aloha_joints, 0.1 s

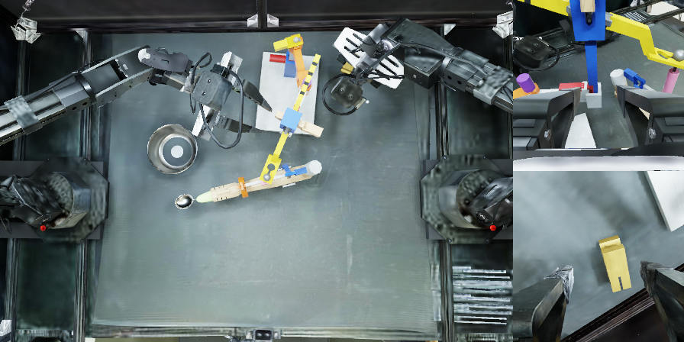R joints -47 8 21 -1 54 -101, 290 -211 81, 10 6 -99, 58 81 11, 53. L joints 38 5 19 -79 52 111, 148 -1 221, -34 -85 -40, -91 41 -11, 35. Camera 1 -7 855, 8 2 -100, 0 -100 -2
[0.658, 0.094, 0.337, -1.374, 0.909, 1.941, 0.56, -0.827, 0.132, 0.372, -0.015, 0.938, -1.759, 0.84]

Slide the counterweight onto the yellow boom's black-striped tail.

[0.661, 0.102, 0.322, -1.387, 0.916, 1.945, 0.56, -0.838, 0.186, 0.306, -0.111, 0.953, -1.776, 0.85]
